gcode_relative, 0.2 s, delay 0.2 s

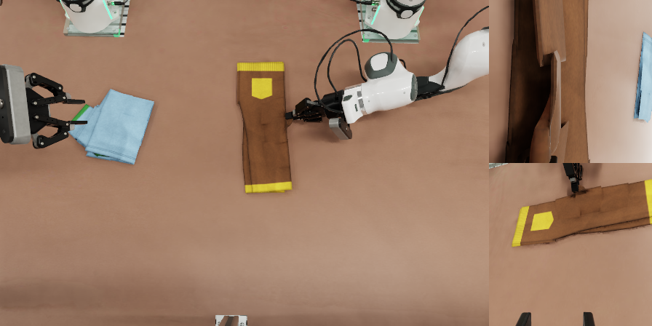R 553 -313 389, -36 58 -73, 93 11 -36, 39. L 384 161 43, 2 -86 -50, 1 -50 86, 12. Camera 873 28 1040, -32 -1 -95, -2 100 0

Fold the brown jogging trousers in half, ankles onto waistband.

T1 G91 G1 X0.0 Y0.0 Z0.0 A0.0 B0.0 C0.0 S38.3
T2 G91 G1 X3.3 Y-3.3 Z0.0 A0.1 B0.0 C-1.6 S0.4
